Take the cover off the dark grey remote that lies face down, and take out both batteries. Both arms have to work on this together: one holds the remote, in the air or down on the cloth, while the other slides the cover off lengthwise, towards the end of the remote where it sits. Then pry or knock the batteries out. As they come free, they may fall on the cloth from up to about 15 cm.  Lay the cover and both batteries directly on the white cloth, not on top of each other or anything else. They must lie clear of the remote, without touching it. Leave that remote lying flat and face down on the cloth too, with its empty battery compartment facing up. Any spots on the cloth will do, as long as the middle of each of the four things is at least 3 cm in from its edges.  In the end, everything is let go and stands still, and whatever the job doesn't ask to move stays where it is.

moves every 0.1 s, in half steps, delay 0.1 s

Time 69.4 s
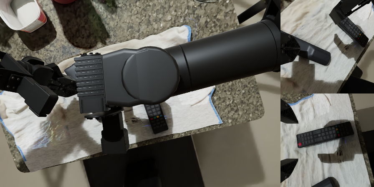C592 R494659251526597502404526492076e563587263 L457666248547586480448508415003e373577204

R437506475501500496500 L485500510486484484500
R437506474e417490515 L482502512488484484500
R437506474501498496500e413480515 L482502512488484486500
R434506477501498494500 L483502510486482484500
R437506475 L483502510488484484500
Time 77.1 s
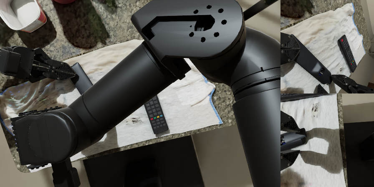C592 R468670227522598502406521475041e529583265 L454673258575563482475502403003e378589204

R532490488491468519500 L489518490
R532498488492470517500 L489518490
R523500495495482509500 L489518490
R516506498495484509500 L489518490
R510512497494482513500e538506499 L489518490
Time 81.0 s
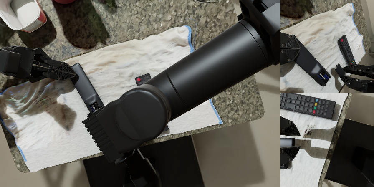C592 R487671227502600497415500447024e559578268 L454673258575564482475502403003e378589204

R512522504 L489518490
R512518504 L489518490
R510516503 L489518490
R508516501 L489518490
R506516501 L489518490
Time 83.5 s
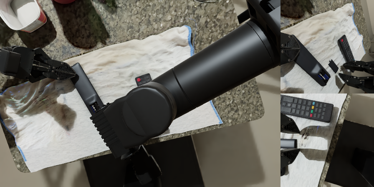C592 R489670228504600496412502452036e559579267 L454673258575564482475502403003e378589204

R444478513504534488508 L489518490
R440490510502534486500 L489518490
R438498514502534486500 L489518490
R436502514502534488500 L489518490
R461502507501520494500 L489518490
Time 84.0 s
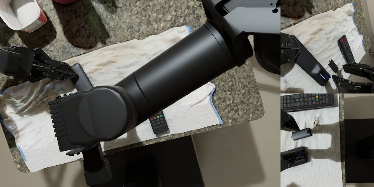C592 R475667233516599496403515483043e546582267 L454673258575564482475502403003e378589204

R467506504501516494500 L489518490
R469510508501520490500e450500495 L489518490
R463508507501520492500e448498495 L489518490
R477504507503512496500 L489518490
R483508504503510496500 L489518490
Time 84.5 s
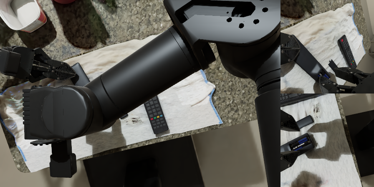C592 R468669234521598494402520497043e535584266 L454673258575564482475502403003e378589204

R485510504501512494500 L489518490
R486512500501510496500 L489518490
R488510500501510496500 L489518490
R488510500501510496500e478496497 L489518490
R488510500501510496500e478494497 L489518490
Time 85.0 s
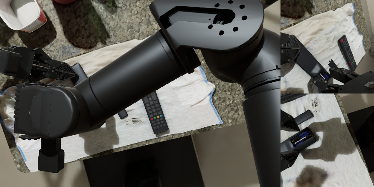C592 R465672235524597492403525507043e531585264 L454673258575564482475502403003e378589204

R489508505501508496500 L489518490
R494506503 L489518490
R496502499 L489518490
R497500496 L489518490
R497500496 L489518490
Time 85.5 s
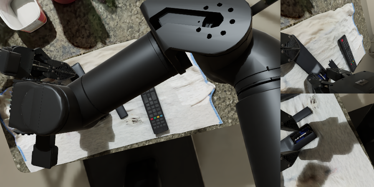C592 R464673236525596492404526511043e528585264 L454673258575563482475502403003e378589204

R497500496 L489518490
R496500497 L489518490
R498500498 L489518490
L489518490
L489518490
R501506496 L489518490
R499512492502502500500 L489518490
R499514496 L489518490
R498512500 L489518490
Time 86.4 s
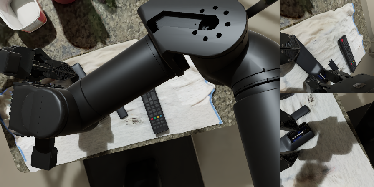C592 R464674235525596492404526511044e527586263 L454673258575564482475502403003e378589204

R497508510 L489518490
R494506513 L489518490
R492504517 L489518490
R491504521 L489518490
R491502523 L489518490
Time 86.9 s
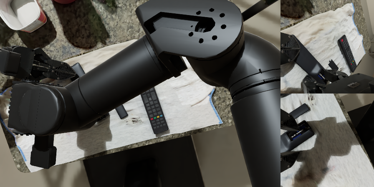C592 R463675236526596491404527510046e526586263 L454673258575564482475502403003e378589204

R491502525 L489518490
R493502519 L489518490
R494502515 L489518489
R496502516 L489518489
R496502516 L489518489
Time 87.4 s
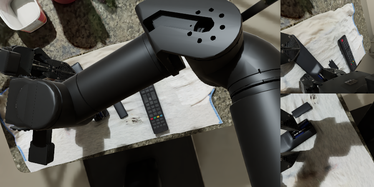C592 R462675237526596491404527510046e526586263 L454673259575564482475502403003e378589204

R496502514 L489518489
R496502514 L489518489
R494502513 L489518489
R494502513 L489518489
R497494510 L489518489
R499486506 L489518489
R504478501 L489518489
R509476493 L489518489
R511478493499486508500 L489518489
R511478495498470514500 L489518489
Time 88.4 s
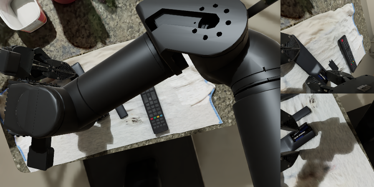C592 R463671235524597492403524507045e529584264 L454673259575564482475502403003e378589204

R519482496498466514500 L489518489
R523486493498466514500 L489518489
R527494492496466514478 L489518489
R525496491496466514478 L489518489
R516498498499482506483 L489518489
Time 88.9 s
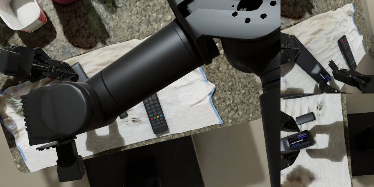C592 R468668232512599494404511475029e537580268 L454673259575564482475502403003e378589204

R516500498499486506493 L489518489
R515502494499480508500 L489518489
R519502494499480508500 L489518489
R510500499499488504500e520504499 L489518489
R512504500499488504500e520508499 L489518489
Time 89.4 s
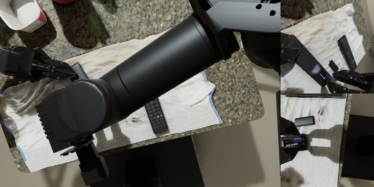C592 R471667230508600495408506461023e543578269 L454673259575564482475502403003e378589204

R509506495499484508500 L489518489
R513508494499482508500 L489518489
R513508496499484506500 L489518489
R510504501500492502500 L489518489
R505500505 L489518489
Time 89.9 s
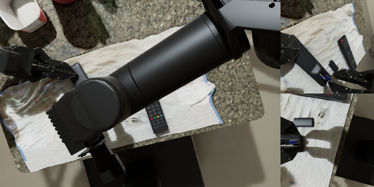C592 R473669228503600494414500449023e546578269 L454673259575564482475502403003e378589204

R501500504 L489518489
L489518489
L489518489
L489518489
L489518489
L489518489
L489518489
R502506502 L489518489
R501512504 L489518489
R501512504 L489518489
R502512500 L489518489
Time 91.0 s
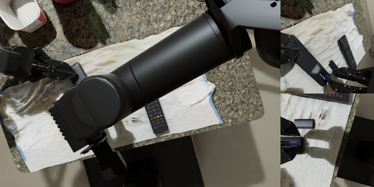C592 R473670230503600495414500449023e546578269 L454673259575564482475502403003e378589204

R500514500498500500500 L489518489
R500512500 L489518489
R500506500500502500484 L489518489
R501502496500500500484 L489518489
R501502496500500500489 L489518489
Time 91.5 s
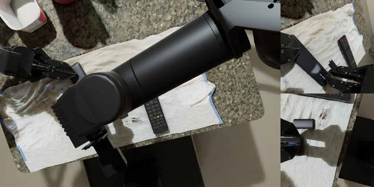C592 R473672230503600494413500450010e546578269 L454673259575564482475502403003e378589204

L489518489
L489518489
L489518489
L489518489
L489518489
L489518489
L489518489
L489518489
L489518489
L489518489
L489518489
R500494500 L489518489
R500486500 L489518489
R500470500 L489518489
R497458504 L489518489
R504464531503500504500 L489518489
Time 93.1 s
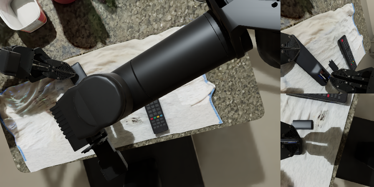C592 R474668229504600494414500450010e548577269 L454673259575564482475502403003e378589204

R511474556507500505500 L489518489
R515494567509502505500 L489518489
R512508558507500507500 L489518489
R513512542506500503500 L489518489
R508516529506502503500 L489518489
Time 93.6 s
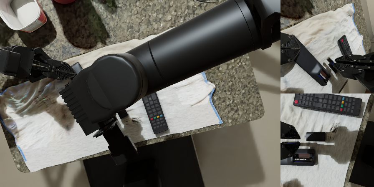C592 R478667240500600499414500449010e554573270 L454673259575564482475502403003e378589204

R502522518e511516495 L489518489
R504524513504502501500e509518495 L489518489
R501518508 L489518489
R501514508502500502500 L489518489
R501512508 L489518489
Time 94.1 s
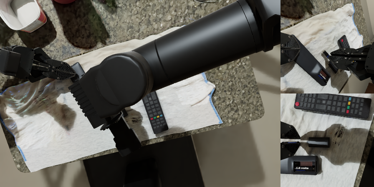C592 R479673244499600502414500450010e556576269 L454673259575564482475502403003e378589204

R501506506 L489518489
R499508504 L489518489
R497512504 L489518489
R498512502 L489518489
R496506499502500500510 L489518489
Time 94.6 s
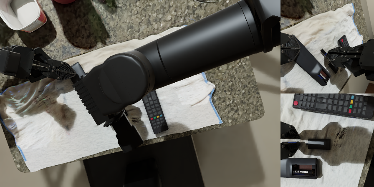C592 R479675245499600502413500450009e556576269 L454673259575564482475502403003e378589204

R496500499502500502510 L489518489
R498498498500498502508 L489518489
L489518489
R497498504 L489518489
R497498504 L489518489
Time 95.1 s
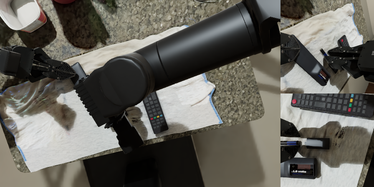C592 R479676245498600503414500449018e556577269 L454673259575564482475502403003e378589204

R497498504 L489518489
L489518489
L489518489
L489518489
L489518489
L489518489
L489518489
L489518489
L489518489
R500476500 L489518489
R500454500 L489518489
R491452493501514492518 L489518489
R482464482502526484518 L489518489
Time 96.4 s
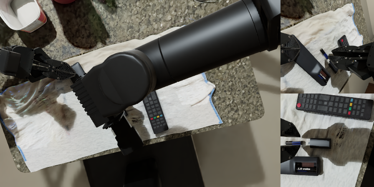C592 R479669246501600503411503454023e554576269 L454673259575564482475502403003e378589204

R468480464502526484513 L489518489
R468492455502526484505 L489518489
R468502451500528482500 L489518489
R468506453500528482500 L489518489
R480504469499516490500 L489518489
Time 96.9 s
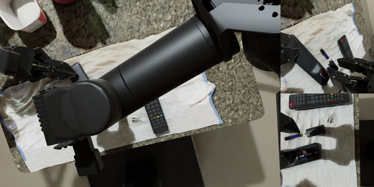C592 R472667238519598504404519480036e540580268 L454673259575564482475502403003e378589204

R484508472499514492500 L489518489
R485512476502518488500e447502489 L489518489
R482512469499516490500e443498488 L489518489
R490506487503508494500 L489518489
R493508491503508494500 L489518489
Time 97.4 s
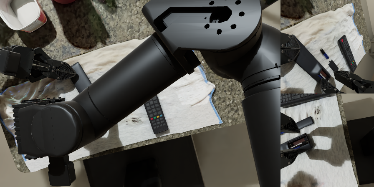C592 R468669232526597501404526492036e529583265 L454673259575564482475502403003e378589204

R495512491501508494500 L489518489
R496514487499508494500 L489518489
R498514488499510492500e473500492 L489518489
R498514486501510492500e471498492 L489518489
R495512491503508494500 L489518489
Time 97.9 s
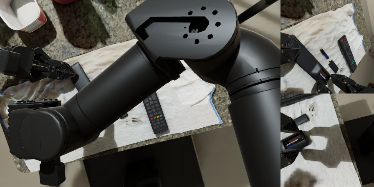C592 R467671231531595499405531501036e524584263 L454673259575564482475502403003e378589204

R499508492 L489518489
R501504494 L489518489
R503502494 L489518489
R503502494 L489518489
R503502494 L489518489
R503502494 L489518489
R501500496 L489518489
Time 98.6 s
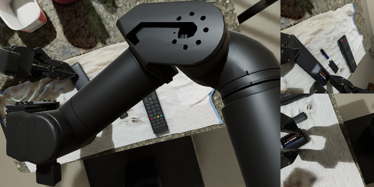C592 R466672230532595499405532503036e522584262 L454673259575564482475502403003e378589204

L489518489
L489518489
L489518489
L489518489
R500510498 L489518489
R500516498 L489518489
R500512498 L489518489
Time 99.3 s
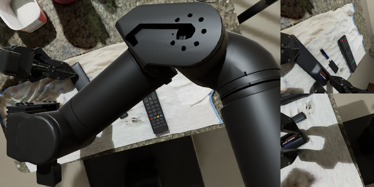C592 R467674230533594499406533503036e521585262 L454673259575564482475502403003e378589204

R500510498 L489518489
R501512496 L489518489
R500512498 L489518489
R503508494 L489518489
R505508493 L489518489
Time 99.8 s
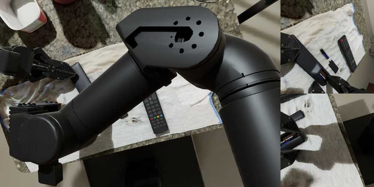C592 R467675229532595499405532503038e521586261 L454673259575564482475502403003e378589204

R505508491 L489518489
R508506489 L489518489
R508506487 L489518489
R510508485 L489518489
R510508487 L489518489
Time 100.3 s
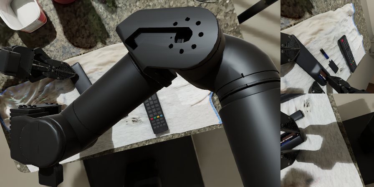C592 R467675229532595500405532504038e521586261 L454673259575564482475502403003e378589204

R510508489 L489518489
R510508489 L489518489
R509508491 L489518489
R507508491 L489518489
R507508491 L489518489
R507508491 L489518489
R509508491 L489518489
R507498495 L489518489
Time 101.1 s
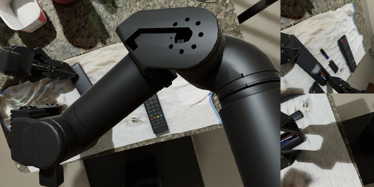C592 R467675229532595500405532504038e521586261 L454673259575564482475502403003e378589204

R504490497 L489518489
R502480500 L489518489
R497474508 L489518489
R497476510499486508500 L489518489
R499480510496474516500 L489518489
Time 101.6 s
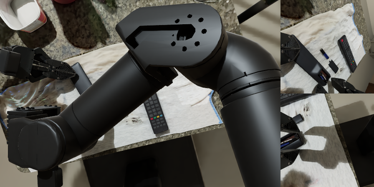C592 R467671228531595499405531498037e523584263 L454673259575564482475502403003e378589204

R500482514496470518500 L489518489
R500484518498472518500e537468523 L489518489
R499488520497472520485e540470521 L489518489
R503492523498470518485 L489518489
R504496517499484510489 L489518489
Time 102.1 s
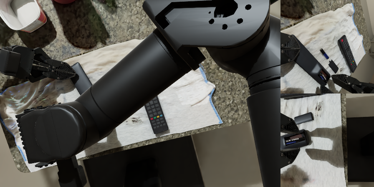C592 R467668230514599502405514471026e532578267 L454673259575564482475502403003e378589204

R504496517499486508500 L489518489
R500498514496478514500 L489518489
R502500518498482512500e536504503 L489518489
R504504517499482510500e536508501 L489518489
R501508508496478514500 L489518489
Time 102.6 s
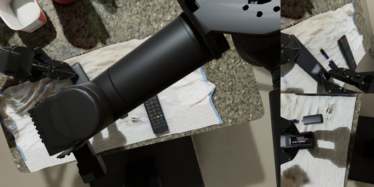C592 R467668233505600501411505455023e539576269 L454673259575564482475502403003e378589204

R500506512496484512500 L489518489
R505502511499494504500 L489518489
R501500508 L489518489
L489518489
L489518489
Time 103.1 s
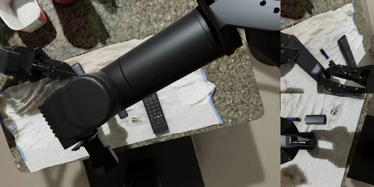C592 R467669234500600500414500449023e543576269 L454673259575564482475502403003e378589204

L489518489
L489518489
L489518489
L489518489
L489518489
R500506500 L489518489
R500512500 L489518489
R502512500 L489518489
R502512498 L489518489
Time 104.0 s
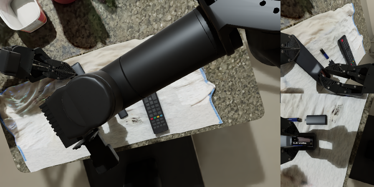C592 R468671235500600500414500449023e543577269 L454673259575564482475502403003e378589204

R500514498 L489518489
R500512498e505520495 L489518489
R499506496500500500484e505518495 L489518489
R499502496498500500484 L489518489
R500502498500500500489 L489518489
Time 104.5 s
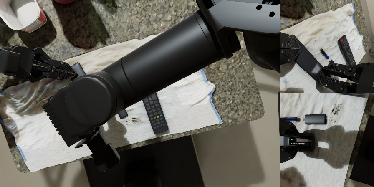C592 R468672235500600500414500449010e543579269 L454673259575564482475502403003e378589204

L489518489
L489518489
L489518489
L489518489
L489518489
L489518489
L489518489
L489518489
L489518489
L489518489
L489518489
R500494500 L489518489
R502486500 L489518489
R502470500 L489518489
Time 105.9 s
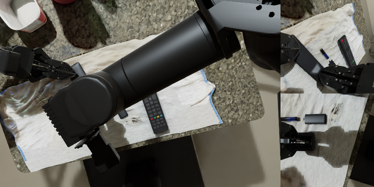C592 R468672235500600500414500449010e544579269 L454673259575564482475502403003e378589204

R500458500 L489518489
R511464477494500497500 L489518489
R528474455491500495500 L489518489
R535494446489500494500e521524493 L489518489
R531508448489500494500e520532488 L489518489
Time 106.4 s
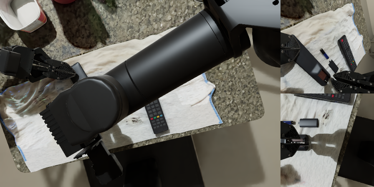C592 R473665227504600495414501449010e546578269 L454673259575564482475502403003e378589204

R523512461492500497500 L489518489
R513518476494500497500 L489518489
R512524483494500497500 L489518489
R508524487494500497500 L489518489
R506520489 L489518489
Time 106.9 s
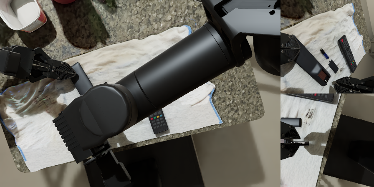C592 R477670221507599489414500449010e548583267 L454673259575564482475502403003e378589204

R503516490496498497500 L489518489
R503514490 L489518489
R501508494 L489518489
R501510496 L489518489
R498512498 L489518489
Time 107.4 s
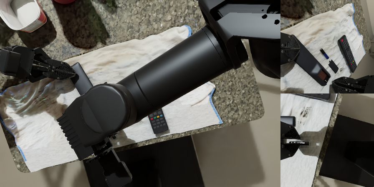C592 R478674220508599487414500449010e548585266 L454673259575564482475502403003e378589204

R500514498 L489518489
R498506498500500500510e503512494 L489518489
R498502498500500500510e503510494 L489518489
R498498500498500500508 L489518489
L489518489
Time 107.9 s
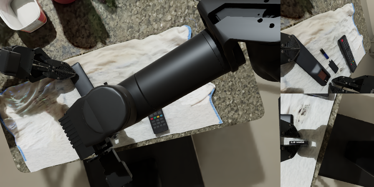C592 R478676219508599486414500449018e548586266 L454673259575564482475502403003e378589204

R497498504 L489518489
L489518489
L489518489
L489518489
L489518489
L489518489
L489518489
L489518489
L489518489
L489518489
L489518489
R503472506 L493510493
R506442517 L497500496
R503434523 L500492500
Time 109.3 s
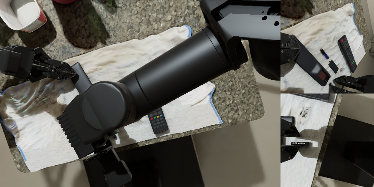C592 R479670220509599486414500449018e550583267 L454673259574564482475501403003e377588203

R512434548502500502540 L494460497
R521434569502500502540 L489428494
R520446579504502501533 L481426493500500498540
R519460571502502500515 L478442487500500498540
R516472561502502500505 L476456487500500502540
